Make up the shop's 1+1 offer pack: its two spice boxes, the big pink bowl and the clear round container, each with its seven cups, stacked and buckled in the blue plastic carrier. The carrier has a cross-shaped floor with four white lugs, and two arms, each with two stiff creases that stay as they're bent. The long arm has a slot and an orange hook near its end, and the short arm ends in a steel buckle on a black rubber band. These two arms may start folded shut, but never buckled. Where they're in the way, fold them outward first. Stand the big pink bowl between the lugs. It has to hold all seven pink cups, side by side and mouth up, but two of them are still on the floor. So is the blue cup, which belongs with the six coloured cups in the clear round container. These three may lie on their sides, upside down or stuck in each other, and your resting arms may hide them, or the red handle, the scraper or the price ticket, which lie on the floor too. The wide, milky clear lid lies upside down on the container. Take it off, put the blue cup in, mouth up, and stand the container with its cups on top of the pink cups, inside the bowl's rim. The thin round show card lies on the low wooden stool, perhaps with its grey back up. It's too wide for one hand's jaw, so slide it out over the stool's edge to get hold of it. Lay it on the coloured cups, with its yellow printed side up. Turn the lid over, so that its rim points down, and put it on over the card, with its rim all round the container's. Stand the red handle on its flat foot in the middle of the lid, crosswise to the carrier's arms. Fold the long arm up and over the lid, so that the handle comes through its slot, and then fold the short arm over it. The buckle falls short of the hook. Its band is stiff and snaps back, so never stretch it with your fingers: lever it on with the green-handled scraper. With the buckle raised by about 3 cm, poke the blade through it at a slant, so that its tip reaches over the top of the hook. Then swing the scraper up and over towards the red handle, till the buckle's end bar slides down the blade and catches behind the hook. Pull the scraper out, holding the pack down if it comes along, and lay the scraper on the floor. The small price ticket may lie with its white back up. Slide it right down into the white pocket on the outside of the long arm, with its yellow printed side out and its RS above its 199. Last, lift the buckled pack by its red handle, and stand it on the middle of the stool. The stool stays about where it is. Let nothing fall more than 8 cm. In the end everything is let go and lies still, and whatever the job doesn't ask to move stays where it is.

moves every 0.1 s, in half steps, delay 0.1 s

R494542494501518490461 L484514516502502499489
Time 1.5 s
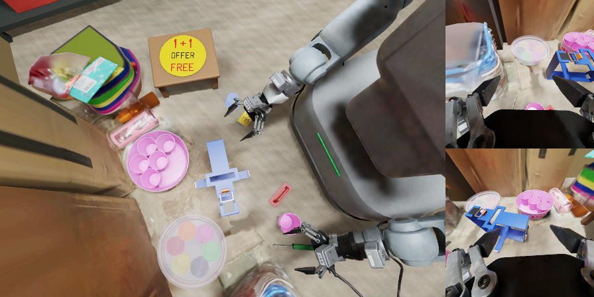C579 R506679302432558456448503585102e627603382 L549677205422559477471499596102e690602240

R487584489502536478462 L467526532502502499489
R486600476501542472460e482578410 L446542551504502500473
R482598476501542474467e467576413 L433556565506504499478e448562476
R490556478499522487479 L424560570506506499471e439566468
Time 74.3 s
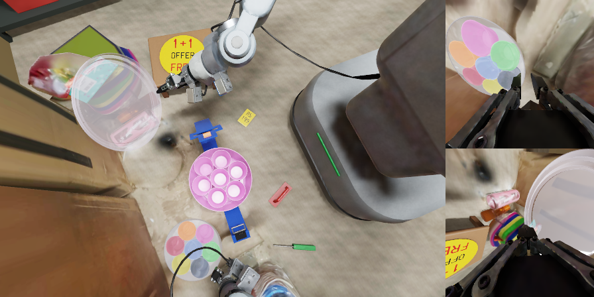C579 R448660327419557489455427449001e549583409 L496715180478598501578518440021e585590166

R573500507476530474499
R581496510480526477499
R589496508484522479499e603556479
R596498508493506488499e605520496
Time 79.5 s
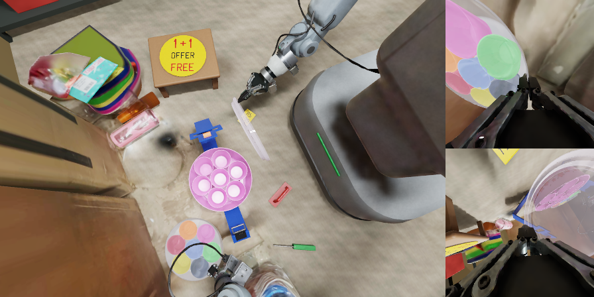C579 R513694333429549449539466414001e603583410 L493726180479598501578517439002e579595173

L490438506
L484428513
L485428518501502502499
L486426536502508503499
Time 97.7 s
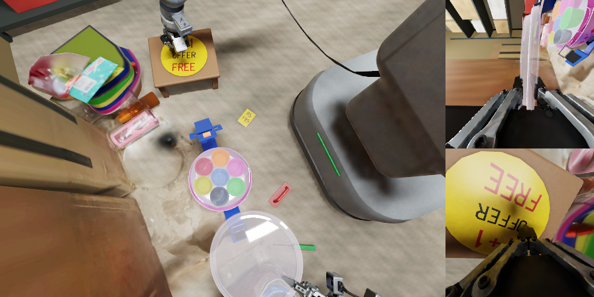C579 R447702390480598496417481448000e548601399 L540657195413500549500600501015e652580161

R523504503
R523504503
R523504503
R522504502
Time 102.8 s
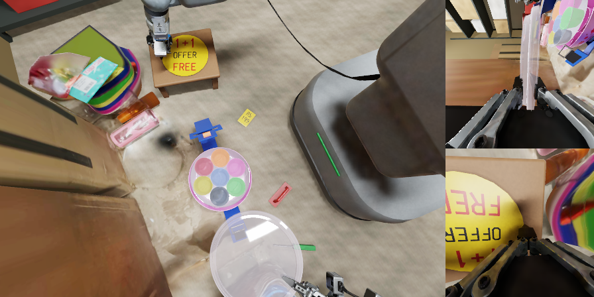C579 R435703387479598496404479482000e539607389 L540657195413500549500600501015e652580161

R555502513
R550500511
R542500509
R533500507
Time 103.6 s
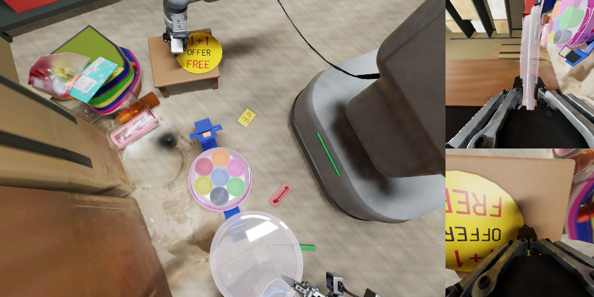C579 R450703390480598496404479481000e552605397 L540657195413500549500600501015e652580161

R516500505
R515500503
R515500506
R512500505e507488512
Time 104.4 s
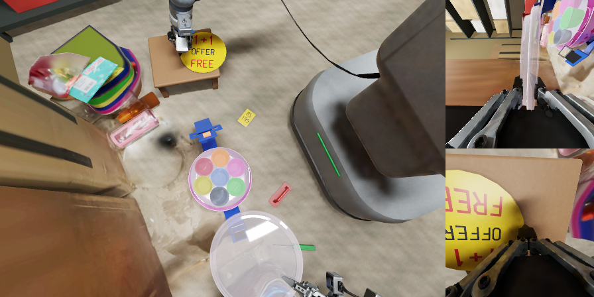C579 R454703391480598496404479481000e556603401 L540657195413500549500600501015e652580161

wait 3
R500484500
R498468501
R513454495499502514514
R533452489499504526506
R565460484498502533506
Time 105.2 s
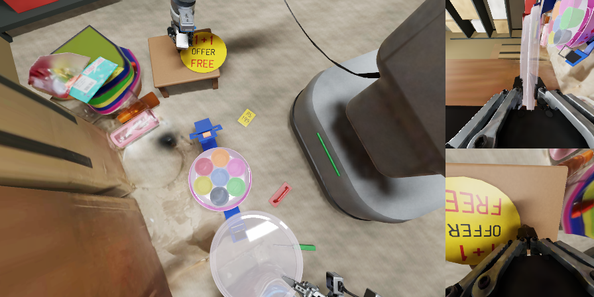C579 R455696390473596496405472483004e563600403 L540657195413500549500600501015e652580161

R574460481496504539500
R591470486496506541506
R592472488495506544505
R597484494496506541508e668480456
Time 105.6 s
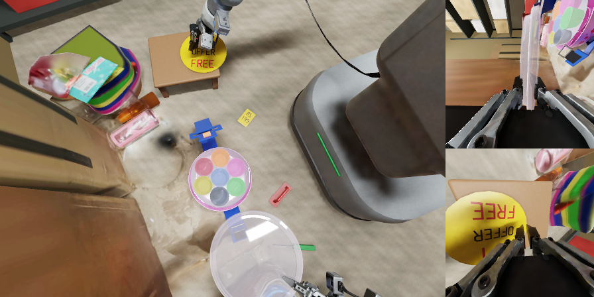C579 R468689387445583495418445487009e594598404 L540657195413500549500600501015e652580161

R595490497496506541506e646476446
R591500502496506539507
R587510504496506534500
R581518505495506532506
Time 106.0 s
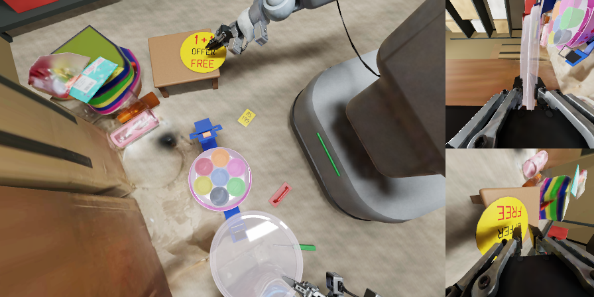C579 R485685387421561496439421491017e623595393 L540657195413500549500600501015e652580161

R581524510495508532500
R579530513497508531505
R577532514496508530500e515510473
R560540517496506530500e488528486
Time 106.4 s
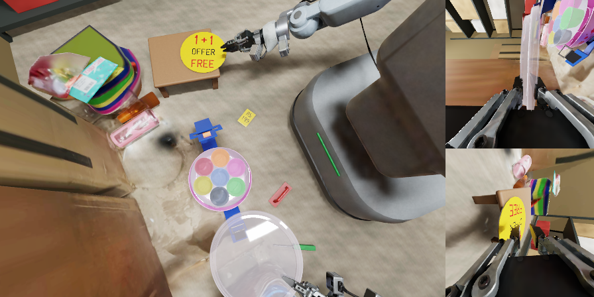C579 R500687388407538498462408495023e634597382 L540657195413500549500600501015e652580161

R547550519497504531500
R533554523497506531500
R530560525496508530500
R511558524497508527500e416578485
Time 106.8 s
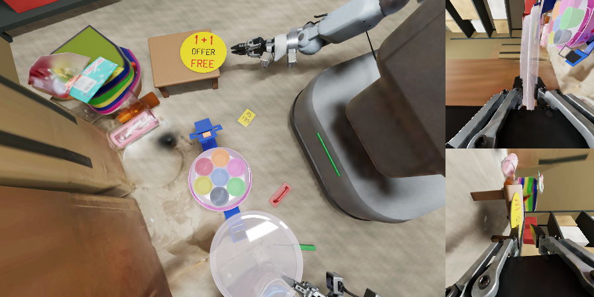C579 R508693392401513500487401498024e628607377 L540657195413500549500600501015e652580161

R499562523498506522500e401576487
R491540509500500509500
R497522506
R501504502
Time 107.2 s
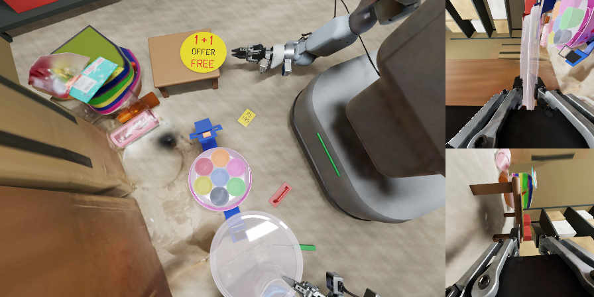C579 R509701395400500503500400500024e614619374 L540657195413500549500600501015e652580161

hold
hold
R479502500
R462502501
R462496501
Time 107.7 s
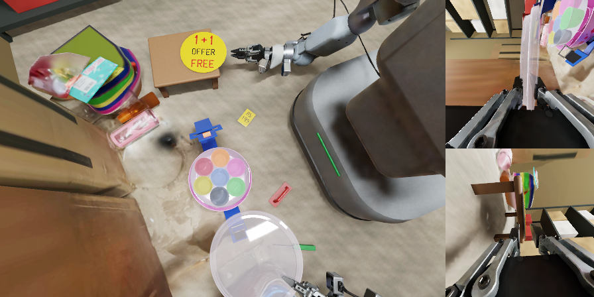C579 R507702395400501503499400500024e613619374 L540657195413500549500600501015e652580161

R470496503
R474498503
R474498503
R485498502
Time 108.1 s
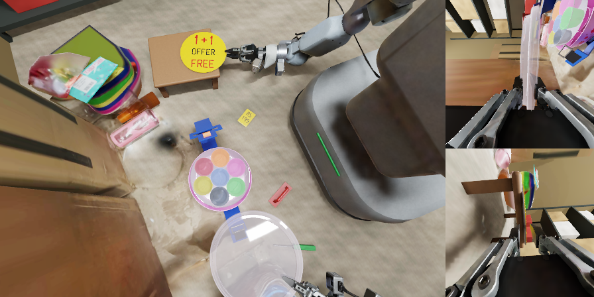C579 R501702395400501503499400500024e610620375 L540657195413500549500600501015e652580161

R488498502
R486498503
R481496504e486500512
R481496504e486500512
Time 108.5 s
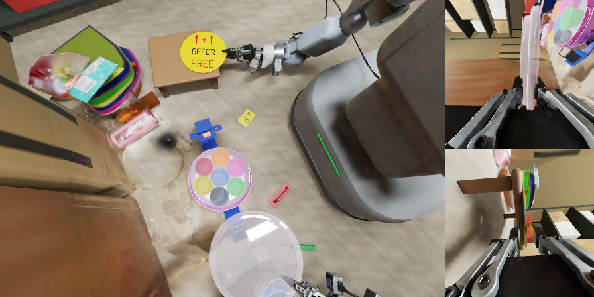C579 R498702395400501503499400500024e609621375 L540657195413500549500600501015e652580161

R485500494
R492500498500500500475
R497500499500500500475
R498498501500500500486
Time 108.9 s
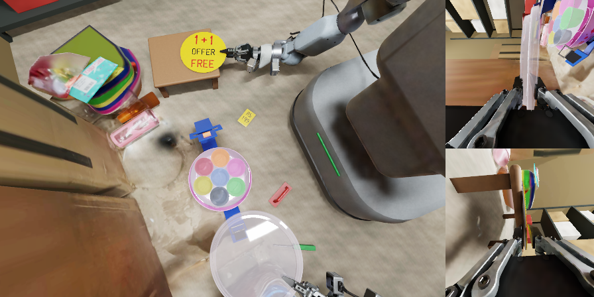C579 R496702395400501503499400500009e607621376 L540657195413500549500600501015e652580161

R500500500
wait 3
R500484500
R500470500
R502448471502492503497
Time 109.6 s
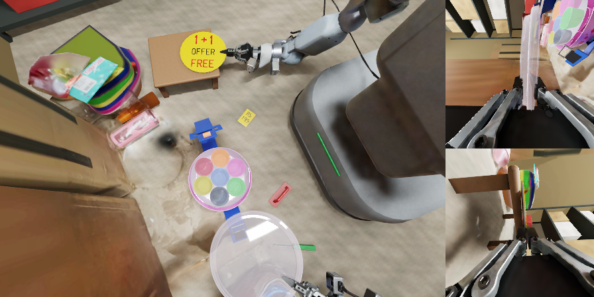C579 R496700395400501503499400500003e609619377 L540657195413500549500600501015e652580161

R506436442504484507497
R510434412507476508497
R512436395507472508497
R514434389507470508497e520458535
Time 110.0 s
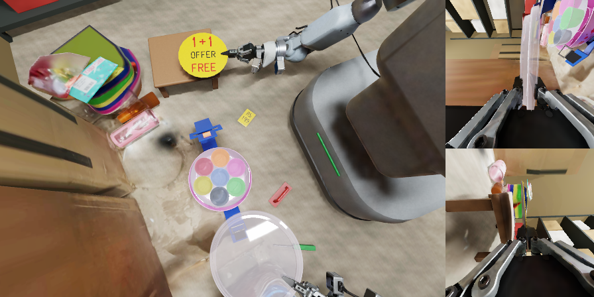C579 R497689382400498490503400496003e616613381 L540657195413500549500600501015e652580161

R514434389508470509497e513458539
R515434388508470509497
R515436388507470508497
R514438389507470508497
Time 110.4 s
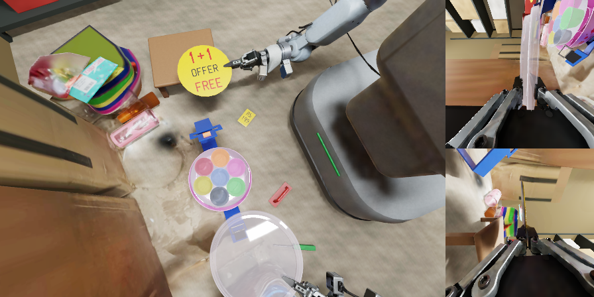C579 R500676360405493469510401491003e619605388 L540657195413500549500600501015e652580161

R514438389507470508497
R515448388506470503497
R514454387509468500497
R516466381510466497497
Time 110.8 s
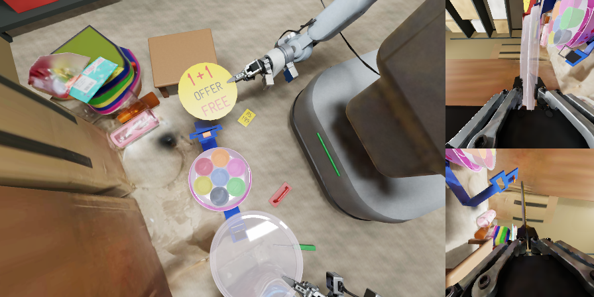C579 R503666337414493449515402488003e618599394 L540657195413500549500600501015e652580161

R515476379509466492497
R516490377511464487497e445480545
R517494374512462484497e432486543
R517496371512460484497
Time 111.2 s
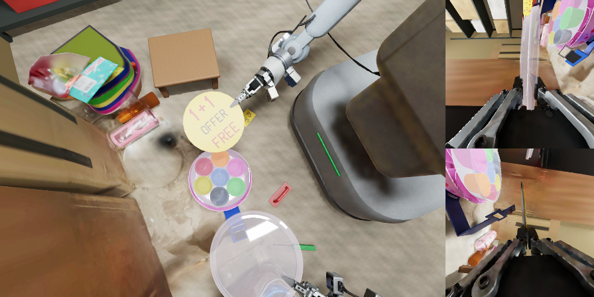C579 R506664313430506429510402482003e610594402 L540657195413500549500600501015e652580161

R516494372510460485497
R511502380510466485497
R505510385510470485497
R489542415504484479497
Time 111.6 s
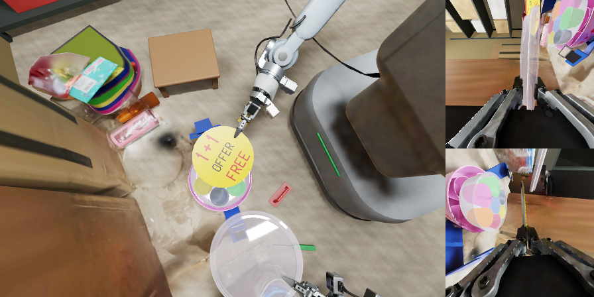C579 R510667288452522415503403474003e597597405 L540657195413500549500600501015e652580161

R471568443502500476497
R472574470502508478497
R476556481501508486497
R486532492501504493497
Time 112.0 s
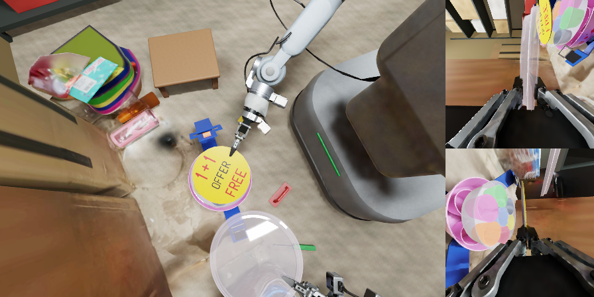C579 R506679278457530415488405472003e591608398 L540657195413500549500600501015e652580161

R495508496
hold
R498498497
R498498497
hold
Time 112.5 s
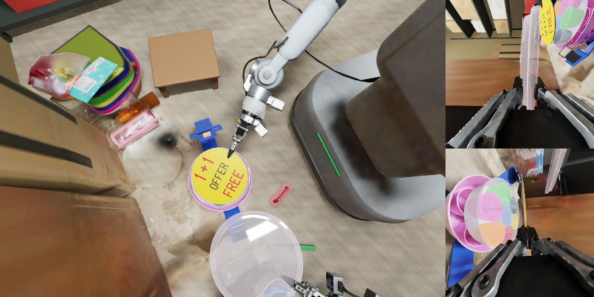C579 R505682277457531415486405472003e590610396 L540657195413500549500600501015e652580161

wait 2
R501510502
R502522503
R502530503
R502528503
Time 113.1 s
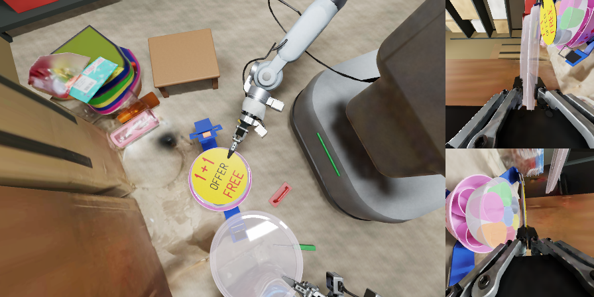C579 R505684277457531415486405473003e590611395 L540657195413500549500600501015e652580161

R501516502502500499514
R501508502502500499511
R500502500500500500508
hold
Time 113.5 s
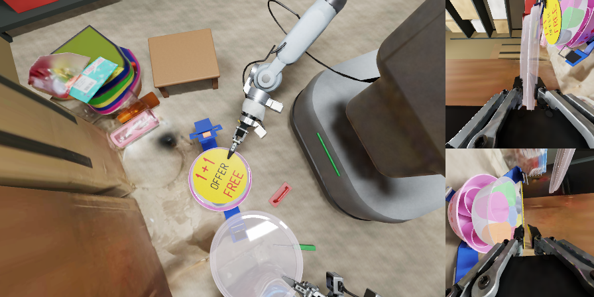C579 R505687278457531415486405472013e590612394 L540657195413500549500600501015e652580161

hold
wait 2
R501520502
R502540503
R503554505
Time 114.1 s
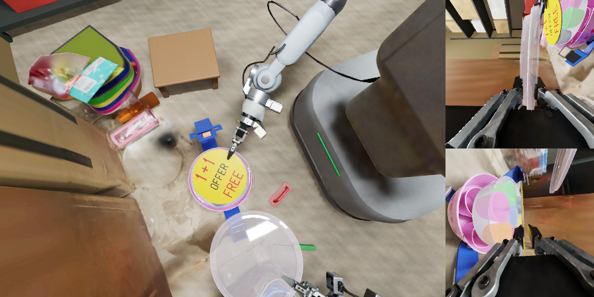C579 R505689278457531415486405473013e590613394 L540657195413500549500600501015e652580161

R501554506
R507534521
R514514533
R517504534
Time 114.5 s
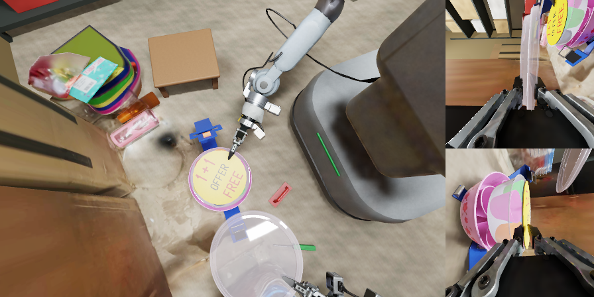C579 R506696280457531415486405473013e589615391 L540657195413500549500600501015e652580161

R508504523
R505500518
R506500519
R507502521
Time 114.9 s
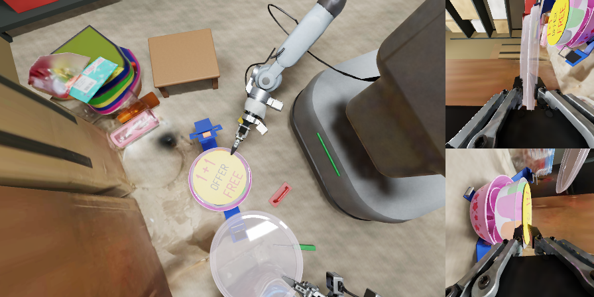C579 R508697284457531415486405473013e590613393 L540657195413500549500600501015e652580161

R506500519
R504500519
R505500518
R504500516
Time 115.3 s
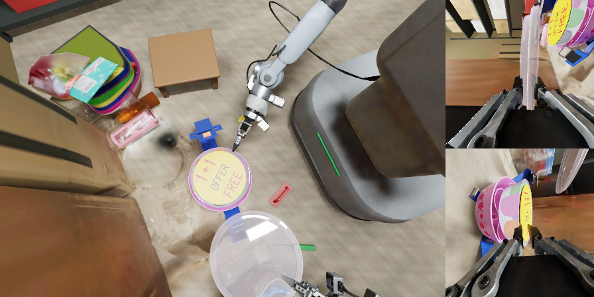C579 R510697287457531415485405472013e591612395 L540657195413500549500600501015e652580161

R501500511
R499500507
R498500505
R498500505
R497500504
R497500504
hold
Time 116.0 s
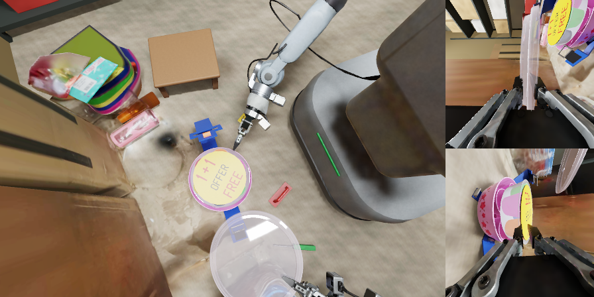C579 R510697288457531415486405472013e591611396 L540657195413500549500600501015e652580161

hold
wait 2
R506496515 L488492523
R514490529 L477486545
R514478550504500482513 L464494580
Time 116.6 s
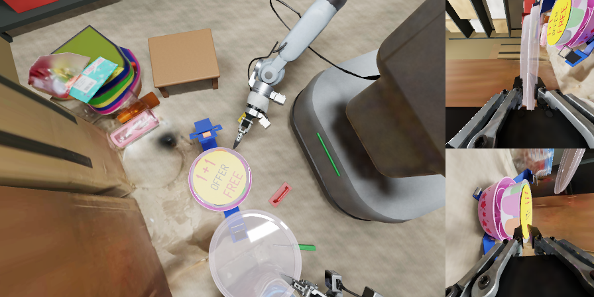C579 R511696290457531415486405472013e591608397 L538657197413501549501600500015e652581162

R511464560505500463513 L457514600
R500452557504500459521 L453526613
R498454549504500454515 L453530609
R490460540505498456518 L455536603
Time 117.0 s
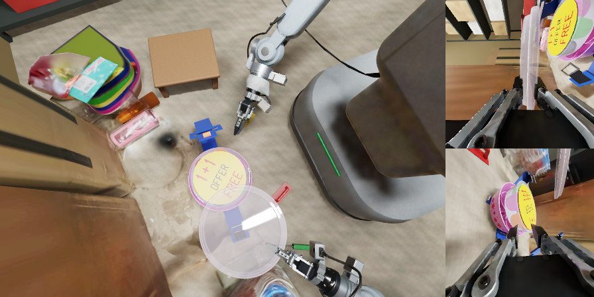C579 R512690302466544417459414470033e588596407 L530662216413501549501600500015e650591166

R479464532505498460512e426436539 L456538602
R472468523504498461515e415442529 L458548597e481582556
R471474518505498463510 L458552597e478580563
R461478513505498463512 L461560586
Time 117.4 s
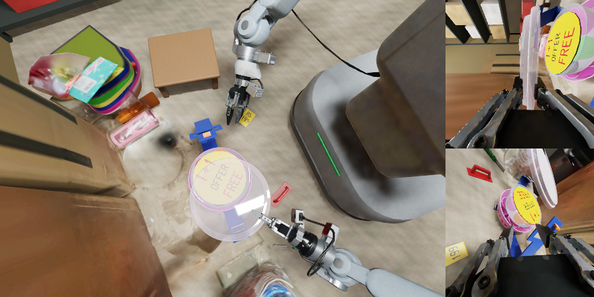C579 R508683309482555418434432469052e574584414 L521671238413500549500600500015e646607176

R455482509505498463508 L464568584
R442482507505500463512 L475564558
R441482505506500462509 L486554536497498499490
R435480507506500462512 L493532508
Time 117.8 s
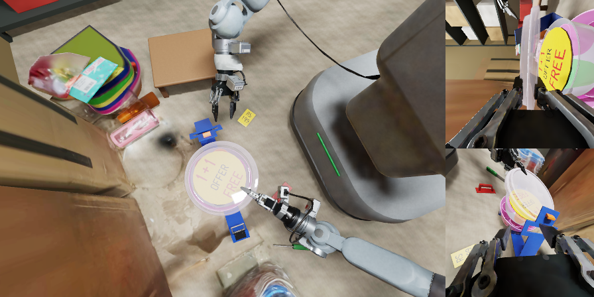C579 R499679311500560420417456467066e560582413 L515683253413499549500600501015e639620187

R432478506504500461508 L499510503
R430480502504502461512
R430480502505502460509
R438480500504502466510
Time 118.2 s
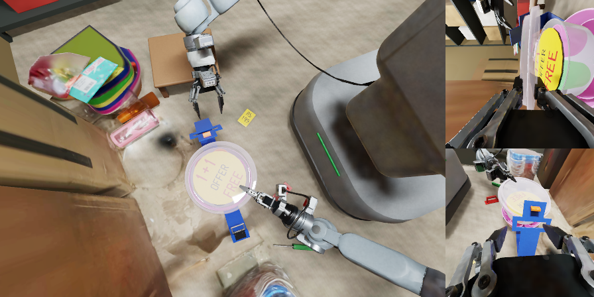C579 R489675312519560423407485465079e548591406 L514685254412500548500600500015e638622189

R443482500501502472506
R468492500501502486500
R483500498e484492495
Re493488504
